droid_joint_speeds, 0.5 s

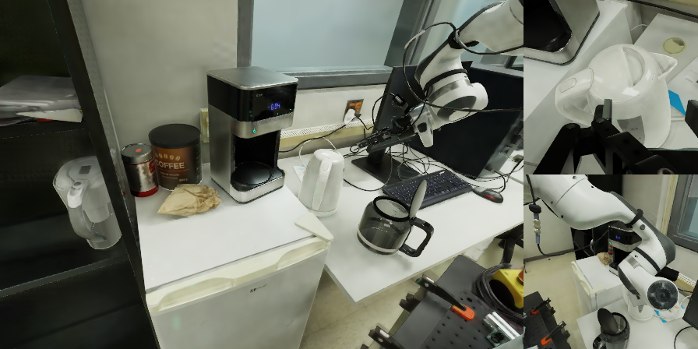R joints -22 28 -18 -113 78 121 68, 593 -276 282, 63 46 -63, 41 -88 -23, 70. Camera 159 496 658, 65 -52 -55, -59 -81 7

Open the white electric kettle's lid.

[0.00, 0.01, 0.00, 0.01, 0.01, 0.00, 0.00, 0.20]
